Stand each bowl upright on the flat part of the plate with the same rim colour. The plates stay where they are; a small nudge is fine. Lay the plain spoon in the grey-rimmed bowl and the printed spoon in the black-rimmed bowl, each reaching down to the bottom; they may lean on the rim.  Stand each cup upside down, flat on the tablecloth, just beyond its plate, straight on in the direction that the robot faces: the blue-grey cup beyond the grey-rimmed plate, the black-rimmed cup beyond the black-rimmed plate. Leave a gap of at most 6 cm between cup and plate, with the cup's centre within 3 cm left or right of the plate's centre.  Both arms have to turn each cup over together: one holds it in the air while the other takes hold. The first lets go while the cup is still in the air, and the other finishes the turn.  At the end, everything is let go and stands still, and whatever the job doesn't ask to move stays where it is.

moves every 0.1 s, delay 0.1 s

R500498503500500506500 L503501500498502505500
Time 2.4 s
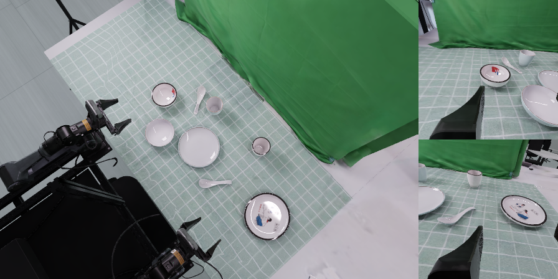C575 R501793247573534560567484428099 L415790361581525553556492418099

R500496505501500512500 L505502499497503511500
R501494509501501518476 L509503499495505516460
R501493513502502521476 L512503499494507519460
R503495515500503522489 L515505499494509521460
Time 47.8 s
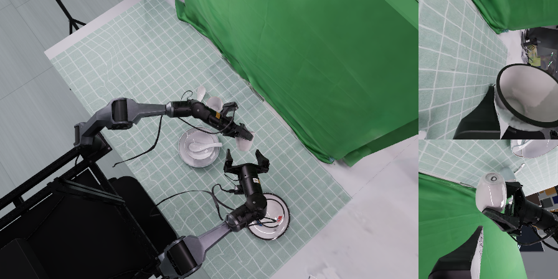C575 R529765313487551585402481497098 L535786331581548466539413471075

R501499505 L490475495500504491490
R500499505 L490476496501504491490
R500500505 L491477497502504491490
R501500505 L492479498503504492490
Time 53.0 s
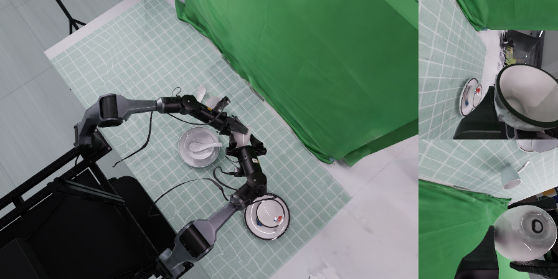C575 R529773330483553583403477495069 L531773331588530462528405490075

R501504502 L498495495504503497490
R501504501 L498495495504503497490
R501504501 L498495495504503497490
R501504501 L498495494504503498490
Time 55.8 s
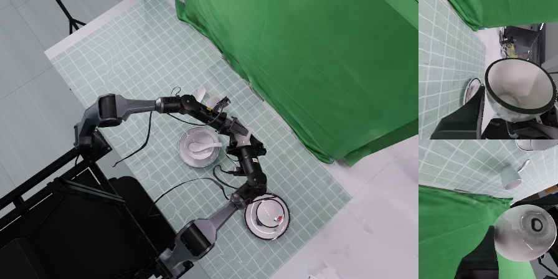C575 R529775330483553583404472498069 L530771330587530461524405480098

R499497500501498496490 L501500501495498502500
R499497500501498496490 L501501501495498502500
R499497500501498496490 L494498504495498502500
R499497500501498496490 L486496508495498502500
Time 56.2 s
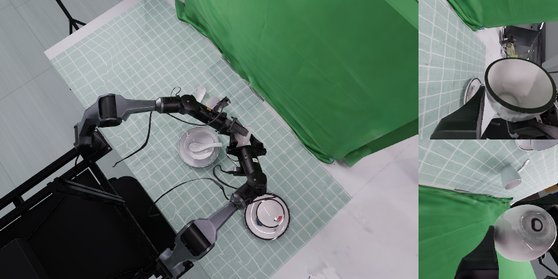C575 R529775330483552583404472498069 L530771330587530460523405480098

R499498499501498496490 L476494513495498502500
R499498499500498496490 L471493519495497502500
R502503496497496491490 L473504527502497506500
R504507494495493487490 L476520534509496511500
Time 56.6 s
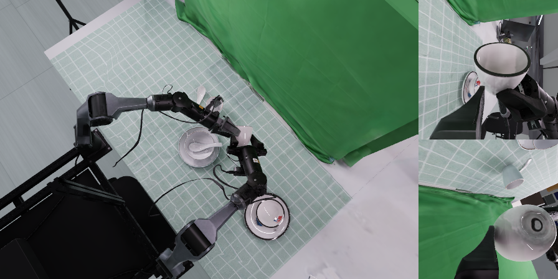C575 R530776330485553583404472500069 L521765329586528457520404479099

R509506491493490481490 L482540536514495516500
R513504489492489477490 L485551536516494520500
R516501487491488475490 L488552534516494521500
R517500486490488475490 L489550534516494520500
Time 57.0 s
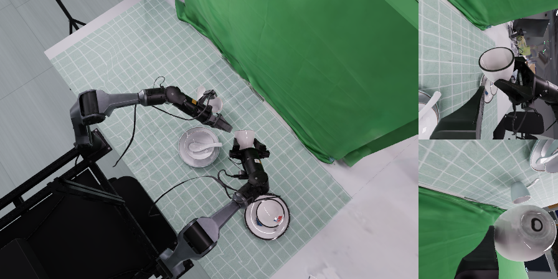C575 R534782327488563577401486496069 L514769335581544462528413460099

R517499486490487475490 L491545535516492519500
R518499485489487476490 L492544535516491519500
R518498485489486476490 L493544536516490519500
R518498484488486477490 L493546534516489519500
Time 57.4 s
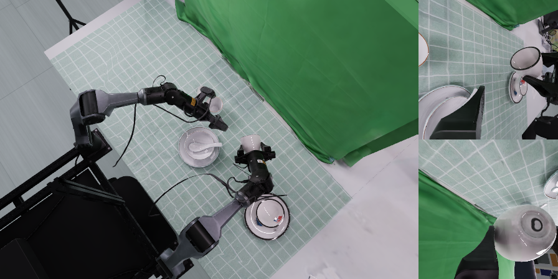C575 R541786323496574567401508486069 L510778343572565475543430442099

R519498483487486478490 L494548533515488519500
R520498483487486478490 L494548533515486519500
R522497482486486478490 L495546533515485518500
R522497482486486478490 L495544534516484517500
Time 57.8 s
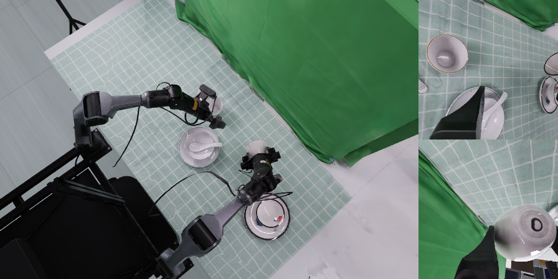C575 R547790318504583556407524472069 L506786350560580495557453433099

R523496481485486479490 L495542534517483515500
R524496481484486480490 L495541533517482513500
R524495480483486480490 L497539532517481510500
R525496479482486480490 L498537532517481508500
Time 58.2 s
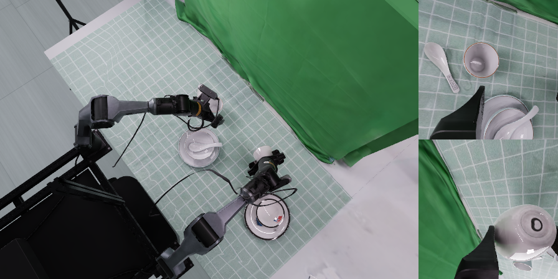C575 R555793312514589543416534457069 L504794358546587520572478434099

R526495478481486481490 L500533532518481505500
R526495479481486482490 L502531532519482503500
R526494479480486482490 L505525529517485500500
R526494479480487483490 L507521525514487498500
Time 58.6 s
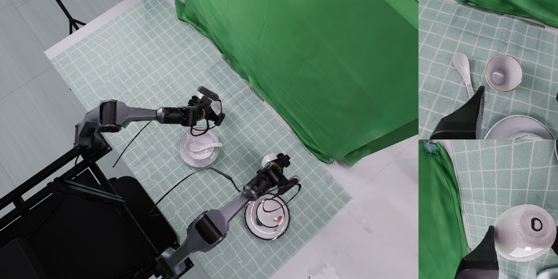C575 R564797305525593528428537441069 L503799366535582545582496443099

R526493479479487483490 L506518518508491497500
R526493480479487484490 L504518511503494498500
R526492480478487484490 L502519508500496499500
R526492480477488485490 L501520506499497500500
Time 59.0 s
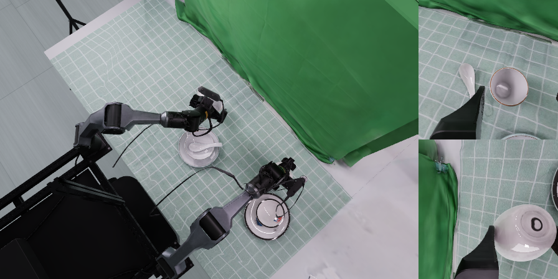C575 R573801298536593511440532427069 L505799370535575556585500448099

R527493480477489486490 L501521506499497500500
R526492480477489486490 L501521506499497500500
R526494480476489487490 L501521505499497500500
R526494480476489487490 L501521505499497500500
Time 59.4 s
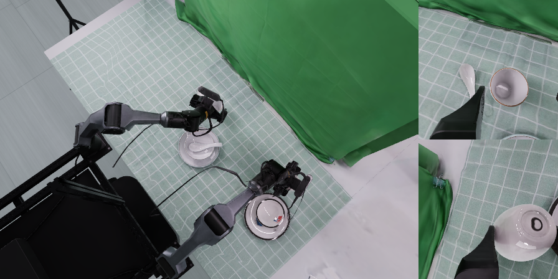C575 R581805291546588494450520416069 L505799370535575556585500448099

R526498482476489487490 L501521505499497500500
R526502484477490488490 L501521505498497500500
R518496491484492491490 L501521505498497501500
R510500497490493494490 L501521505499497501500
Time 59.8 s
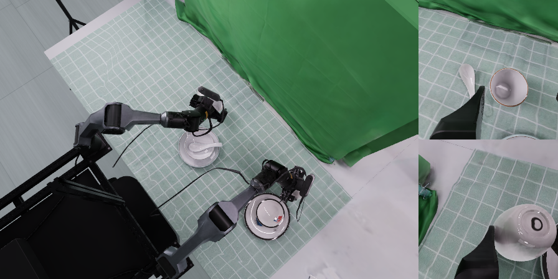C575 R589811284555581478458504409069 L505799370535575556585499448099

R506502501495495495490 L501521505499497501500
R504502503496496495490 L501522505498497500500
R503502503497497496490 L501522505498497500500
R503499503497497496490 L501522505498497500500
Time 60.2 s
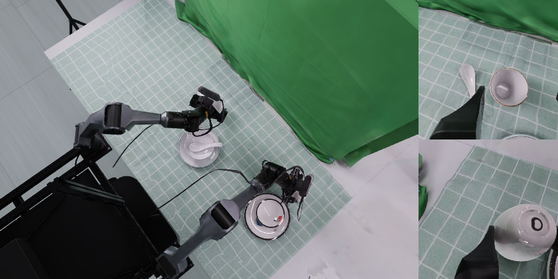C575 R590816283557579476460501408069 L504798370534575556586500448099

R503495504498496496490 L501522505498497500500
R502495503497496497490 L501522505498497500500
R501495503497497498490 L501522505498497500500
R500498503497497498490 L501522505498497500500
